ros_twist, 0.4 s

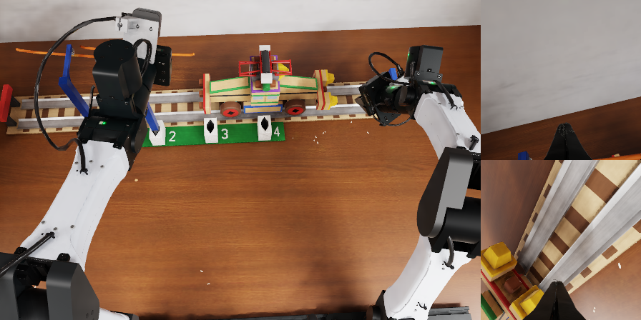R 500 -277 83, 50 33 -80, -66 -45 -60, 0. L 519 168 306, 96 -11 -25, -15 -98 -13, 0. Camera 29 22 899, 37 -1 -93, -4 -100 0

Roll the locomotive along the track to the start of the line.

right_twist: {linear: {x: -0.003, y: -0.002, z: -0.009}, angular: {x: 0.00, y: 0.02, z: 0.01}}
right_gripper: {position: 0.000}
left_twist: {linear: {x: 0.000, y: 0.117, z: -0.001}, angular: {x: 0.02, y: 0.15, z: 0.09}}
left_gripper: {position: 0.000}
